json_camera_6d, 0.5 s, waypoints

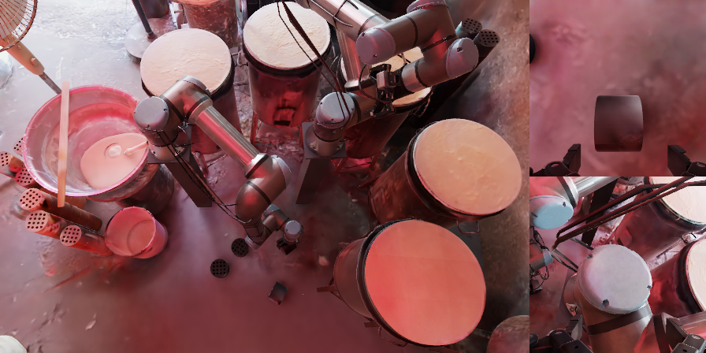R 311 -243 950, -42 7 91, -9 -100 4, 88. L 130 349 1647, 1 37 93, 81 -55 21, 88. Camera 1834, 0 -37 -93
{"right": {"position": [0.311, -0.243, 0.950], "rotation": [-0.904, 0.062, -0.423, -0.086, -0.996, 0.038], "gripper": 0.088}, "left": {"position": [0.130, 0.349, 1.647], "rotation": [-0.590, -0.749, 0.302, 0.807, -0.550, 0.213], "gripper": 0.088}}

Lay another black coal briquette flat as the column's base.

{"right": {"position": [0.310, -0.243, 0.949], "rotation": [-0.903, 0.061, -0.425, -0.085, -0.996, 0.038], "gripper": 0.088}, "left": {"position": [0.126, 0.375, 1.713], "rotation": [-0.591, -0.750, 0.298, 0.807, -0.550, 0.215], "gripper": 0.088}}
